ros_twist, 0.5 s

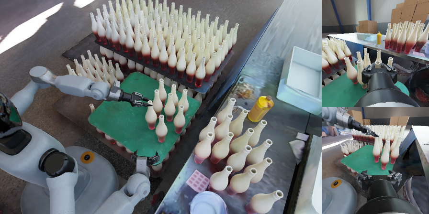R 296 -445 199, 74 31 -59, 38 -93 -1, 102. L 532 -352 295, 41 -81 -42, -89 -45 0, 27. Camera -108 -730 1271, 53 26 -81, 43 -90 0

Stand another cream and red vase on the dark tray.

right_twist: {linear: {x: 0.000, y: 0.000, z: 0.000}, angular: {x: 0.00, y: 0.00, z: 0.00}}
right_gripper: {position: 0.102}
left_twist: {linear: {x: 0.040, y: 0.254, z: 0.012}, angular: {x: -0.01, y: 0.00, z: 0.35}}
left_gripper: {position: 0.000}
